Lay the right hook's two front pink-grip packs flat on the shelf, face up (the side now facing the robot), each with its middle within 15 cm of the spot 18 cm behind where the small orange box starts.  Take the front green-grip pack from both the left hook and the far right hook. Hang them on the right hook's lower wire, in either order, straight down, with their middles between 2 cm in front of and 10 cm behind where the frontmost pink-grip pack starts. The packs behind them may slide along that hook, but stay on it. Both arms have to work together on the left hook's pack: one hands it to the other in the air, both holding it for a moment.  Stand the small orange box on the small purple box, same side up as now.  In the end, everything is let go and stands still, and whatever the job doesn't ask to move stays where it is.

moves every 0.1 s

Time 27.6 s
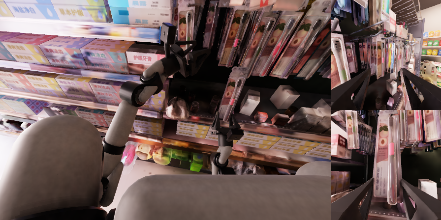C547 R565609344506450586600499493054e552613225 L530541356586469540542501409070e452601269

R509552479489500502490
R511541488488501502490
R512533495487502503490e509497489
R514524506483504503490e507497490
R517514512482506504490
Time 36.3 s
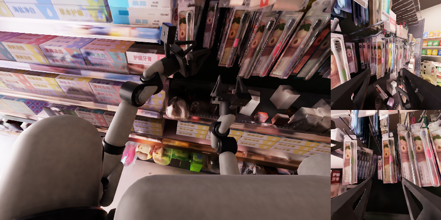C547 R560567354508436576600501491066e549614235 L530541356586469540542501409070e452601269

R498499500
R498498499
R498498499
hold
R500498500
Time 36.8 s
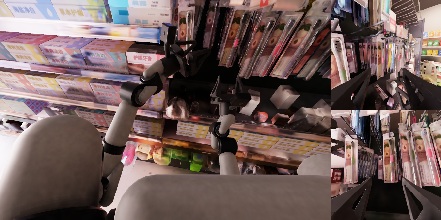C547 R559568354507436577600500492066e549614236 L530541356586469540542501409070e452601269

hold
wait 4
R501489512503502498506
R503480524505503496506
R511480537504502497500
R516484541503501499500
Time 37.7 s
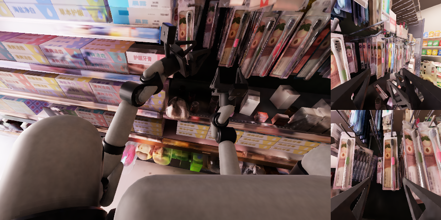C547 R561563364505433574599495489071e550613247 L530541356586469540542501409070e452601269

R515493543
R512493542
R508493535
R504493529
R501494518
